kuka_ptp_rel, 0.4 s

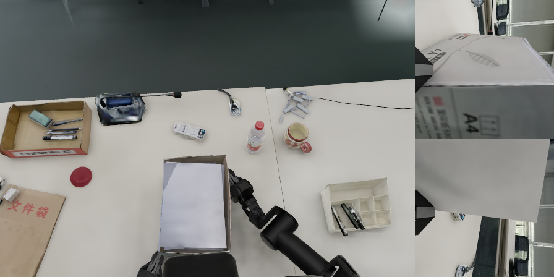R joints -5 -39 44 -102 -32 -3 -14, 462 -99 86, 86 45 -22, 47 -88 1, 0. L joints 51 20 -11 -96 0 -48 -2, 177 154 64, 91 -42 -7, -42 -91 -1, 0. Camera 77 -30 1325, 39 0 -92, -4 -100 -2

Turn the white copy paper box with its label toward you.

R: PTP_REL {A1 -2.00, A2 0.13, A3 0.33, A4 1.73, A5 -0.76, A6 0.14, A7 4.07}
L: PTP_REL {A1 0.04, A2 -0.47, A3 -2.18, A4 0.28, A5 -2.96, A6 -0.24, A7 5.62}
